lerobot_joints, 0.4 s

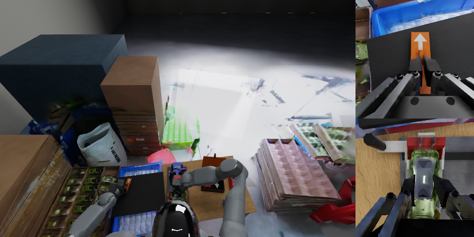R joints 30 73 -106 92 71 -27 -14, 393 15 108, -1 28 -96, 100 2 -1, 31. L joints 78 -17 -14 -103 -70 20 -10, 458 417 145, 66 -10 -75, -14 -99 1, 8. Camera -68 -8 1436, 71 1 -71, 1 -100 0
{"right_j1.pos": 30.4, "right_j2.pos": 72.8, "right_j3.pos": -105.6, "right_j4.pos": 92.3, "right_j5.pos": 71.3, "right_j6.pos": -26.6, "right_j7.pos": -14.1, "right_grip.pos": 32, "left_j1.pos": 77.6, "left_j2.pos": -17.3, "left_j3.pos": -14.2, "left_j4.pos": -103.2, "left_j5.pos": -70.0, "left_j6.pos": 19.8, "left_j7.pos": -10.1, "left_grip.pos": 8}

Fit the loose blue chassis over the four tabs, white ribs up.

{"right_j1.pos": 42.1, "right_j2.pos": 65.3, "right_j3.pos": -108.3, "right_j4.pos": 103.0, "right_j5.pos": 74.1, "right_j6.pos": -29.6, "right_j7.pos": -15.6, "right_grip.pos": 63, "left_j1.pos": 84.5, "left_j2.pos": -5.8, "left_j3.pos": -20.4, "left_j4.pos": -109.9, "left_j5.pos": -74.7, "left_j6.pos": 17.4, "left_j7.pos": -5.9, "left_grip.pos": 0}
